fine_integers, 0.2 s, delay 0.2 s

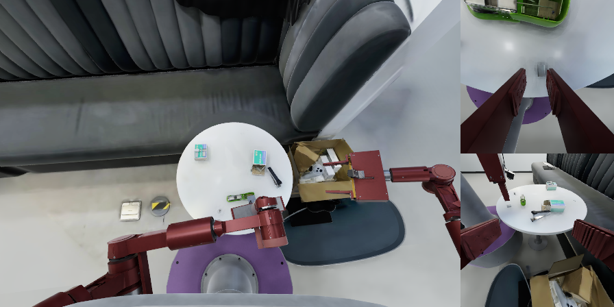R 405 -353 127, 7 88 -47, 100 -8 1, 92. L 287 -85 48, 0 0 -100, 24 -97 0, 24. Base. Head 0 69. Camera 225 0 824, 36 0 -93, 1 -100 0
40451,-35260,12656,-16295,-15160,-9800,9200,28654,-8482,4754,-31169,-3765,-17,2361,0,0,0,9,11981

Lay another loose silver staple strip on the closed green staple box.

40462,-35262,12659,-16292,-15175,-9821,9200,28266,-8704,3110,-31191,-3762,41,2382,-14,-1,-2,2,11980
